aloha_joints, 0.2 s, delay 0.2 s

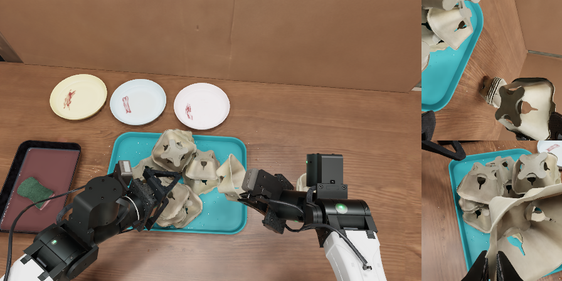R joints 3 70 55 -50 -48 -63, 253 -112 220, 24 75 -61, 96 -26 6, 8. L joints -31 55 35 -10 12 -84, 262 51 217, 62 -62 -48, 35 -33 88, 86. Camera 51 -42 847, 47 2 -88, 7 -100 2
[-0.544, 0.958, 0.617, -0.175, 0.201, -1.465, 0.91, 0.050, 1.219, 0.956, -0.879, -0.846, -1.097, 0.09]

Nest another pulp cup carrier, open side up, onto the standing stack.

[-0.605, 1.153, 0.835, -0.363, -0.044, -1.487, 0.91, -0.029, 1.330, 1.110, -0.995, -0.631, -1.325, 0.00]
